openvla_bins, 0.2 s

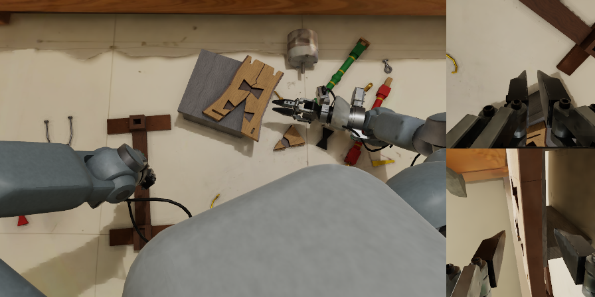R 154 -124 1138, -96 -19 20, 13 31 94, 49. L -190 53 1005, 6 2 100, -63 -77 5, 11. Camera 1203, 0 -22 -98

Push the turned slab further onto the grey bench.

128 128 128 128 128 128 118 128 128 128 128 128 128 26
